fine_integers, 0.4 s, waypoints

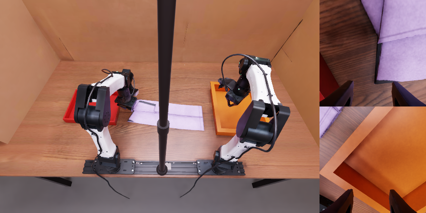R 270 -323 192, 3 -4 -100, 67 -74 5, 36. L 301 209 70, -2 0 -100, -34 -94 1, 38. Camera -190 30 845, 55 0 -84, 1 -100 0
26981,-32286,19164,28840,11129,134,3602,30079,20940,7018,30888,-5445,-243,3837

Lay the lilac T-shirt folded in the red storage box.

27553,-33681,19468,29421,10801,40,3624,29891,19692,5871,30823,-5654,-458,3792
